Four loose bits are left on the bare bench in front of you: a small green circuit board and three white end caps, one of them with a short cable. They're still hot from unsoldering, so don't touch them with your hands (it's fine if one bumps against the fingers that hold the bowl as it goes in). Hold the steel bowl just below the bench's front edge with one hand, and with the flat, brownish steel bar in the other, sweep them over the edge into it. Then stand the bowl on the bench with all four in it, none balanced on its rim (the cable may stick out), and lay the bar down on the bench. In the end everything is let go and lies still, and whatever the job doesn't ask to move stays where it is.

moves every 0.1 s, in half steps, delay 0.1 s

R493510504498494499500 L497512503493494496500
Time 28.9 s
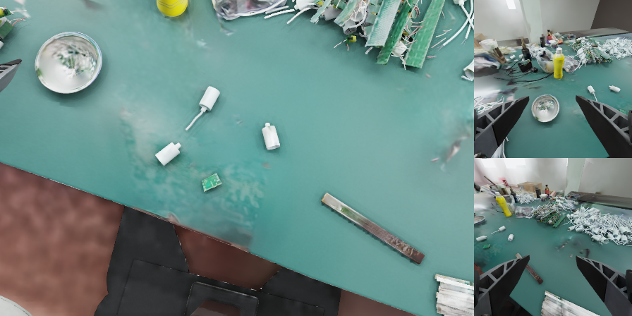C576 R598654255486558580599503515079e561642147 L411653329548558566581500441080e378644214

R487522505495490497500 L495522503488486493500
R475540508492482494494 L489542507478476485490
R468552512490476492494 L488556509470470479490e475456500
R457566517485470491489 L482570511463466478486e462430506
R451576519483464490492 L479582507456462481491
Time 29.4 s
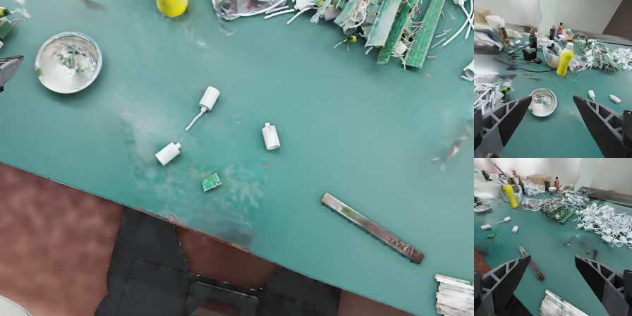C576 R592665258477565573595499532072e566639148 L408662332543564563590477462067e376640217

R447582520482462488489 L477586506455460479488
R450582521482462486493 L481580507457462478492
R448580522482460488489 L482576511459462478488e480460542
R448580522482460488492 L481572515461460477491e475440548
R450580521482460486489 L475580508458460480488
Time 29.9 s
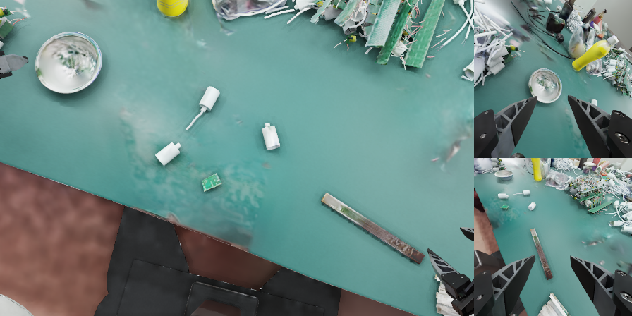C576 R579686263463577551579497561056e580633156 L404681335538577551586451509048e371630226

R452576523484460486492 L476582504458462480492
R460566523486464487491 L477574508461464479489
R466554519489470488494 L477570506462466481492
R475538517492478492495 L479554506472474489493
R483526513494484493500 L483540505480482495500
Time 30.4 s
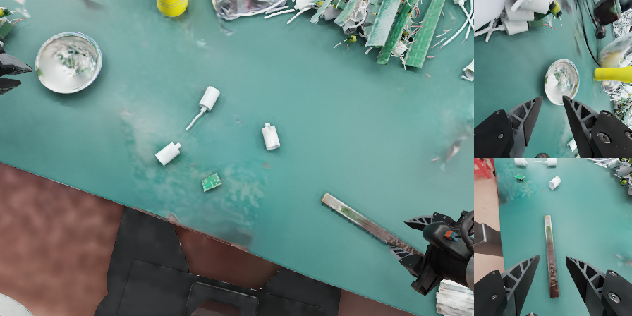C576 R568702266459586531560500580044e595626170 L400698337540584537567446550032e368618239

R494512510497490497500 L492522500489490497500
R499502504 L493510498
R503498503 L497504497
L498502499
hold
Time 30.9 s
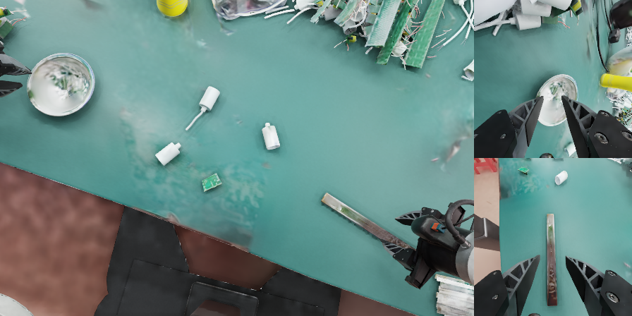C576 R568704268459587528556500583043e598623175 L399700337540585534564447556031e369615243

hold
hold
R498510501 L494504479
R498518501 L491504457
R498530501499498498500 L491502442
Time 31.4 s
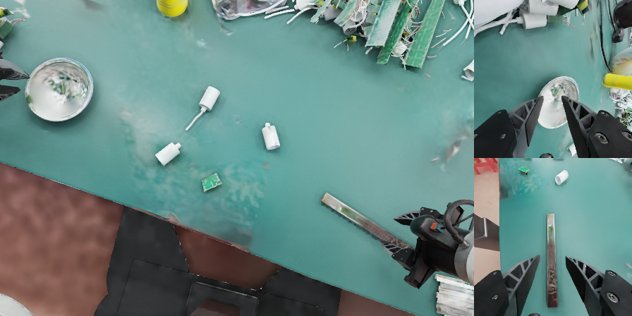C576 R567706267458587528556500583043e599623177 L397702332539586533565449557031e368618239

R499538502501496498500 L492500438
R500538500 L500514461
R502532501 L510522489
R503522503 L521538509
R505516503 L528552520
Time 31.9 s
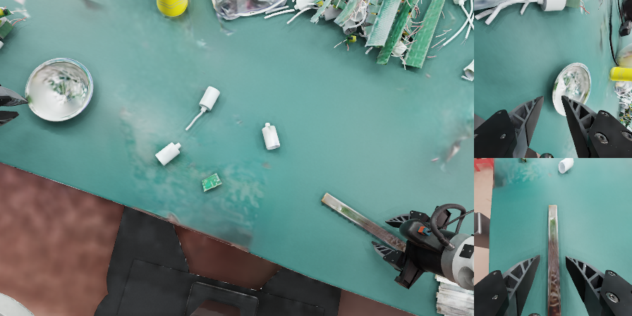C576 R567715267458587527555500584043e601620182 L398707325540585535564447556031e369624230

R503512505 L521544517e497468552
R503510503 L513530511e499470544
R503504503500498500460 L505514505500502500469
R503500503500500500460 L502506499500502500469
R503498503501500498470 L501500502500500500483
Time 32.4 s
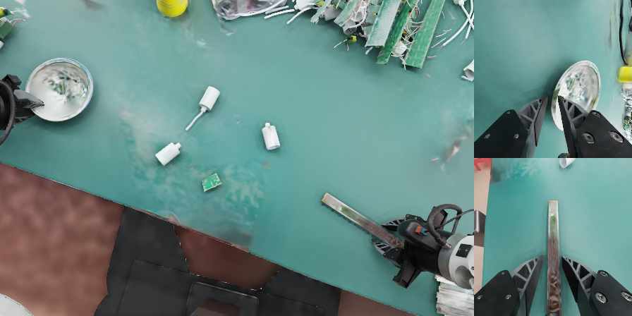C576 R567717267458587527554500584019e603618185 L401714327540585534564447556009e368620238

R501500502502500499481 L500498500500500500492
R498500501501500502481 L500498500500500500492
R498500501500500500481 L501498502500500500492
R501484502 L501484502
R498468501 L500470500
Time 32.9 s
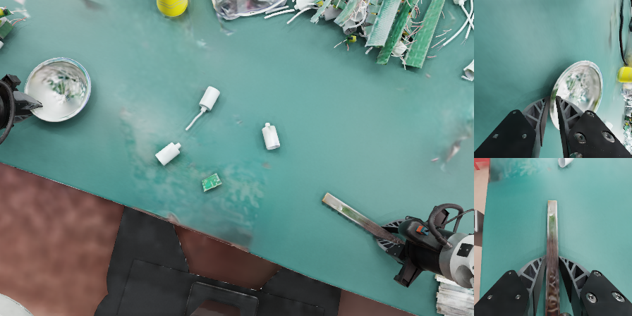C576 R568716268459587527554499584020e602618184 L400713327539586534564448556009e368621237

R496464499 L503460503
R494468493 L503458503
R498480499 L503474503
R498494501 L502488501
hold
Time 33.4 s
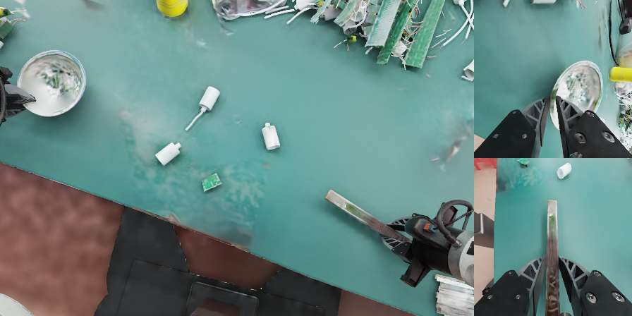C576 R567709268459587527554499584020e600621179 L401706328540585534564448556009e368623234

hold
hold
hold
R486498516502506499490 L510500483502508499492
R471494532504512499490 L520502466503514497492
R446486564507520494490 L535502435505524495492
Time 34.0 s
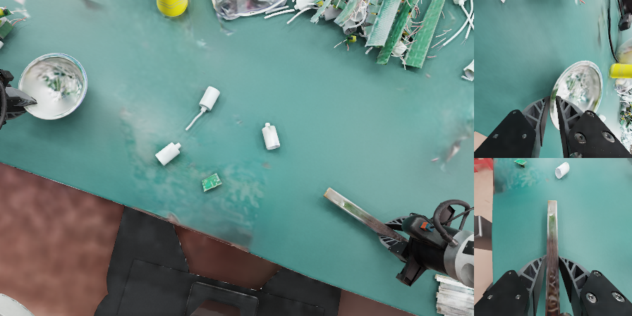C576 R564710270460587530559499581020e601617186 L403706324542585533567447552009e369624229

R430480588508528492490 L546502414507534494492
R431472607508528483490e516356719 L556502397506540492492
R413492611505530480490e486418727 L559502392508542492492e508498434
R375526576497524488490e464476712 L560502387508544492492e509488438
R379534560496518493490e447504685 L560506379504546493492
